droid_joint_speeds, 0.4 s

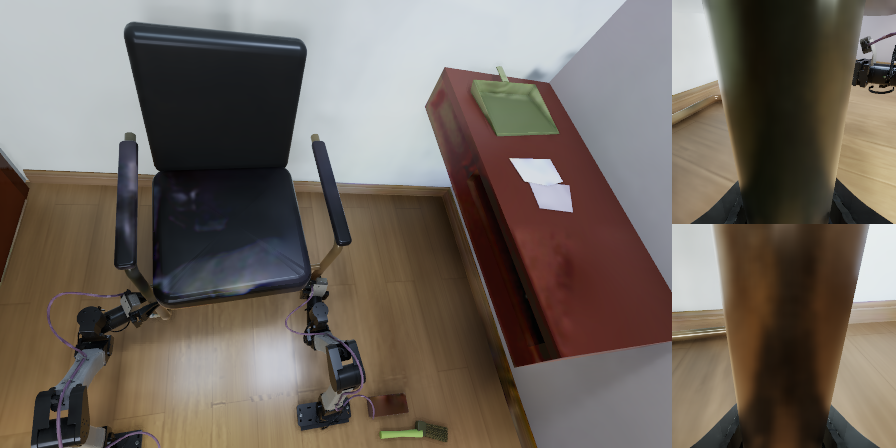R joints 7 103 37 66 13 1, 472 -333 185, 99 -11 -2, -11 -99 -1, 31. L joints 1 96 45 49 64 0, 398 204 246, 44 -90 -1, -90 -44 2, 30. Camera 6 -2 1460, 46 -30 -84, -15 -95 26

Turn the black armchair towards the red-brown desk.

[0.02, -0.09, -0.14, 0.03, -0.11, -0.02, 0.72, -0.05, -0.16, -0.19, 0.01, 0.24, 0.00, 0.73]
